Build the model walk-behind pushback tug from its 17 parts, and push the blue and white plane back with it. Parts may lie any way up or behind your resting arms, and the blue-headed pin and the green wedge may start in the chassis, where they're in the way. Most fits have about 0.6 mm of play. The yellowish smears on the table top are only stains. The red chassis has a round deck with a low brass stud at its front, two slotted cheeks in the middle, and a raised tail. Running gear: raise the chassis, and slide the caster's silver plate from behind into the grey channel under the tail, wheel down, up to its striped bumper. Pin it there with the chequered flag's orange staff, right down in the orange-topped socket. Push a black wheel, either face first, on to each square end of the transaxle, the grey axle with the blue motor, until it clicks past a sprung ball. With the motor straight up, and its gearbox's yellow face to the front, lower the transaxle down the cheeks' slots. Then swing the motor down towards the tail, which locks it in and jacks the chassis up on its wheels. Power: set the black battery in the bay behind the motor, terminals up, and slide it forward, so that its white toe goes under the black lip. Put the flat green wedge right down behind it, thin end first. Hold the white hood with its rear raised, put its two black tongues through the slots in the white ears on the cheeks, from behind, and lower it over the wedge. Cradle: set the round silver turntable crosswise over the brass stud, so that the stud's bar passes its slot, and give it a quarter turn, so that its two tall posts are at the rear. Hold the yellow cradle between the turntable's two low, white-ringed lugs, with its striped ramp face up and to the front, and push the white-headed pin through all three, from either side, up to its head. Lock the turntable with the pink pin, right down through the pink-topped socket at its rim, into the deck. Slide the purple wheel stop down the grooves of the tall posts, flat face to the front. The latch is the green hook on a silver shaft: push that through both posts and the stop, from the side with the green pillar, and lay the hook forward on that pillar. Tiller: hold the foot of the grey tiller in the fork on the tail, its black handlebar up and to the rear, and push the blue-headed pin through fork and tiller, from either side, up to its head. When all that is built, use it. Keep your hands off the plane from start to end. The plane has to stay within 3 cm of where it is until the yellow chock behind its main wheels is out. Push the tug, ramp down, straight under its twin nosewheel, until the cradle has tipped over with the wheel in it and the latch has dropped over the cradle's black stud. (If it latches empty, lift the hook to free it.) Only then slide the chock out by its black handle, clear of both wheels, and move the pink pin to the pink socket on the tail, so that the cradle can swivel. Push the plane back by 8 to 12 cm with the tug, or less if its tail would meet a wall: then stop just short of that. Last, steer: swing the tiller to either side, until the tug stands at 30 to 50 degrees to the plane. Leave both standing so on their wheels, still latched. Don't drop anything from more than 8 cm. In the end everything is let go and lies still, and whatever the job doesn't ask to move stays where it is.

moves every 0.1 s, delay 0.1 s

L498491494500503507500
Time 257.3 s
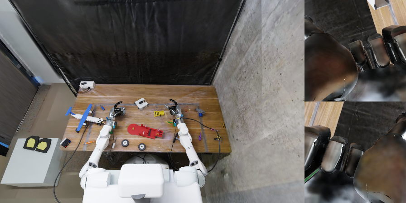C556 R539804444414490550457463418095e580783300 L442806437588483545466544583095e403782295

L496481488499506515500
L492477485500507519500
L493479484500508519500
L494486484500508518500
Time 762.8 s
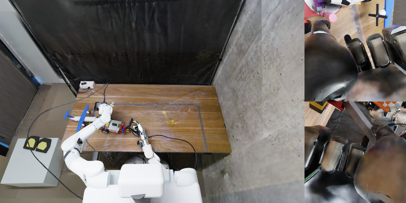C556 R456807392405489529472494404011e544794278 L394814422468592476445503584037e384745324

L500506505500501504500
L500504504500501503500
L500502503
hold
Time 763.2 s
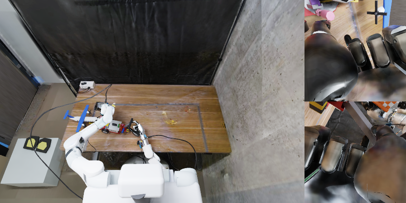C556 R456807392405489529472494404011e544794278 L393816424464590476446501584037e386746326

Le499495502
Le499495502
L500498501
hold
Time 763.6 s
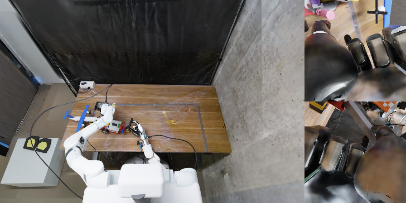C556 R456807392405489529472494404011e544794278 L393816424463590476446501584037e386745327

hold
hold
hold
L500506493500505500492
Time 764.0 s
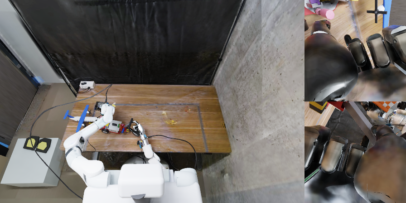C556 R456807392405489529472494404011e544794278 L393815424463590476446500584037e385745326

L501511487500509500492
L500515483499509500500
L498514488499505500500
L497512493
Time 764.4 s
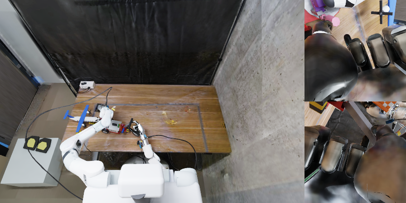C556 R456807392405489529472494404011e544794278 L394819420461590480454500589031e381745321

L497510496
L498507497
L496506498
L496507498
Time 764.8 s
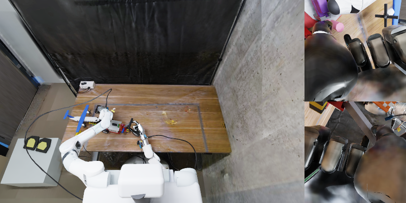C556 R456807392405489529472494404011e544794278 L393822419461590480455500590031e381746320

L496508497
L496509497
L497506498
L498503499e498496500
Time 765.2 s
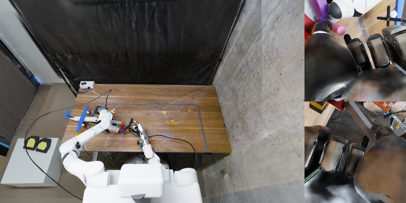C556 R456807392405489529472494404011e544794278 L392824419461590480455500589031e381747319

Le498496501
hold
hold
L499500500501501500470
